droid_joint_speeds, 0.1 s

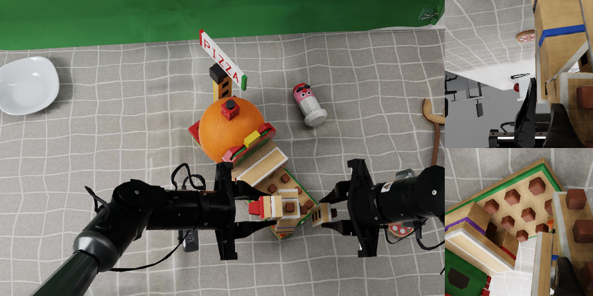R joints 8 88 -58 35 54 79, 302 -147 119, 15 48 -87, -99 1 -16, 31. L joints -27 104 -64 -81 50 -53, 306 -41 144, 6 -88 -47, 98 -3 17, 31. Camera 94 41 929, 38 -3 -92, -7 -100 0

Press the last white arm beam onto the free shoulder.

[0.10, 0.03, -0.06, -0.08, -0.01, 0.14, 0.82, 0.00, 0.00, 0.00, 0.00, 0.00, 0.00, 0.82]
